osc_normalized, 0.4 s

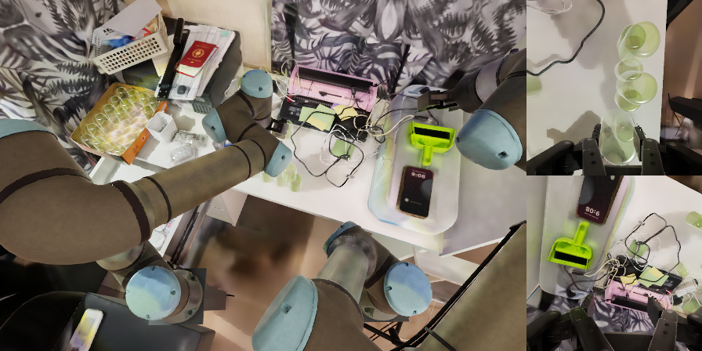R 374 -368 431, 47 -1 -88, -1 100 -2, 67. L 441 47 138, -1 1 -100, -95 32 1, 41. Camera -38 26 937, 44 1 -90, -1 -100 -2

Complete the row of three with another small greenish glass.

[0.000, 0.000, 0.000, 0.000, 0.000, 0.000, -0.52, -0.072, 0.014, -0.053, -0.005, -0.004, -0.009, 0.98]
